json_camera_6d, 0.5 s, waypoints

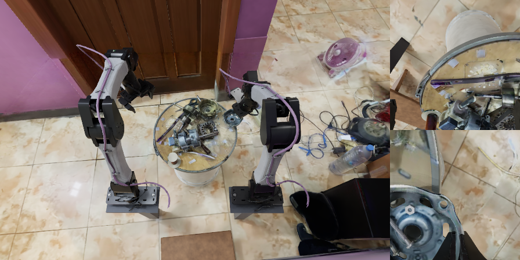R 207 -80 1057, -12 28 95, 84 -48 25, 3. L -223 -111 959, 15 52 84, 69 -66 29, 89. Camera 968, -2 -45 -89
{"right": {"position": [0.207, -0.080, 1.057], "rotation": [-0.524, -0.833, 0.180, 0.844, -0.478, 0.246], "gripper": 0.003}, "left": {"position": [-0.223, -0.111, 0.959], "rotation": [-0.709, -0.538, 0.456, 0.689, -0.664, 0.289], "gripper": 0.089}}

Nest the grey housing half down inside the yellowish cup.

{"right": {"position": [0.178, -0.130, 0.989], "rotation": [-0.336, -0.900, 0.276, 0.942, -0.319, 0.106], "gripper": 0.000}, "left": {"position": [-0.223, -0.112, 0.958], "rotation": [-0.714, -0.536, 0.451, 0.686, -0.667, 0.292], "gripper": 0.090}}
